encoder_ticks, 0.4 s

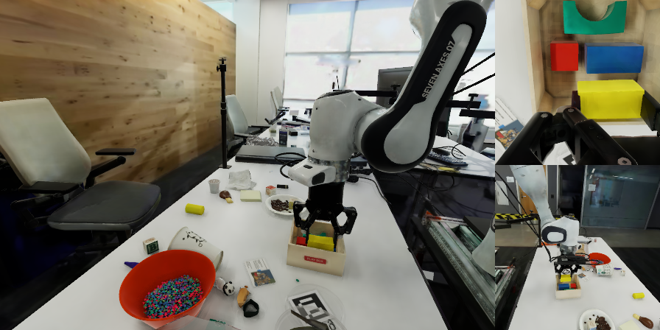R joints 10 9 -1 -151 2 159 -84, 413 65 68, -2 0 -100, -100 -3 2, 60. Camera 441 585 430, 28 -90 -33, -95 -30 1
2157,2147,2041,326,2069,3861,1097,60

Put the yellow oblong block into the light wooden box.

2156,2209,2044,347,2076,3910,1101,20
